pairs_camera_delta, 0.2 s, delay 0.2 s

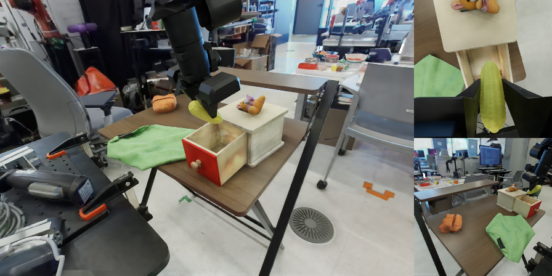R 2 -59 442, 27 75 60, 52 41 -74, 27. Camera 341, -8 -85 -52

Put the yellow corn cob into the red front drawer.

position x=+5 y=+12 z=+10 rotation rx=+0.0 ry=-0.2 rz=-0.3 grip=-10
